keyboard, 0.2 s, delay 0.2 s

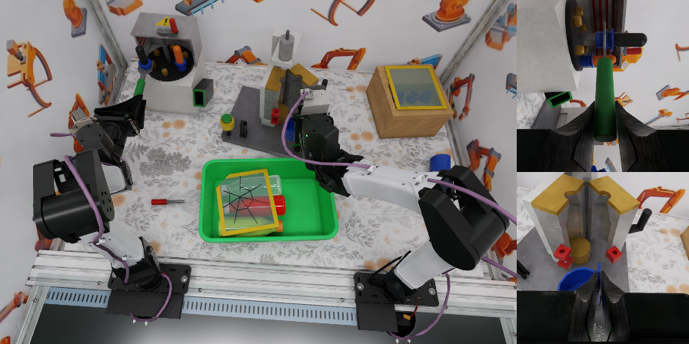R 127 665 526, -7 17 98, 99 -7 8, 3. L -312 650 561, 5 -4 100, 0 -100 -4, 20. Camera 850, 1 88 47, 100 -1 0

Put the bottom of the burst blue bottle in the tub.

R> a3 r2 s16 k4 q6 l2 x3 L> x17
